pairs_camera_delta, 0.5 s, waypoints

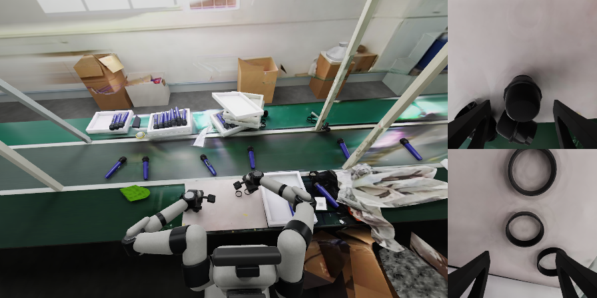R 168 258 1258, 3 65 76, -33 -71 62, 63. L -154 337 1163, 4 63 77, -6 77 -63, 60. Camera 1193, -3 -64 -77

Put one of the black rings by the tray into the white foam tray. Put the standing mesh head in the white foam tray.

R: position x=-6 y=+3 z=+6 rotation rx=+0.4 ry=-0.7 rz=-0.9 grip=+1 | L: position x=-12 y=+2 z=+0 rotation rx=-0.8 ry=-1.4 rz=-0.9 grip=+1
